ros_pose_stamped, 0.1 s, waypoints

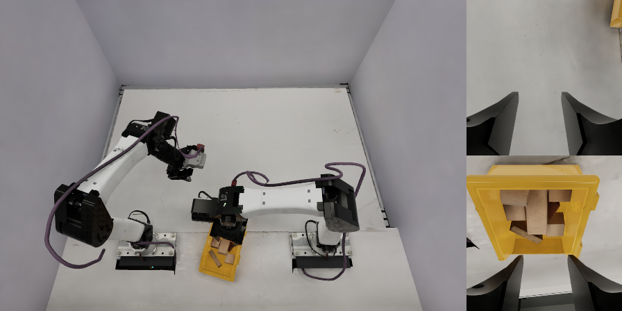R -5 21 123, 1 0 -100, -26 -97 0, 50. L 213 147 166, -9 -64 -76, -98 18 -3, 50. Camera -164 -6 964, 48 1 -88, 0 -100 -1
right_pose: {position: {x: -0.0049, y: 0.0210, z: 0.1227}, orientation: {x: 0.992, y: -0.129, z: 0.005, w: 0.001}}
right_gripper: {position: 0.0501}
left_pose: {position: {x: 0.2134, y: 0.1472, z: 0.1662}, orientation: {x: 0.597, y: -0.725, z: 0.231, w: 0.254}}
left_gripper: {position: 0.0497}

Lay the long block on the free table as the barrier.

right_pose: {position: {x: -0.0144, y: 0.0306, z: 0.1228}, orientation: {x: 0.992, y: -0.130, z: -0.002, w: 0.001}}
right_gripper: {position: 0.0495}
left_pose: {position: {x: 0.1989, y: 0.1444, z: 0.1523}, orientation: {x: 0.582, y: -0.738, z: 0.203, w: 0.273}}
left_gripper: {position: 0.0486}
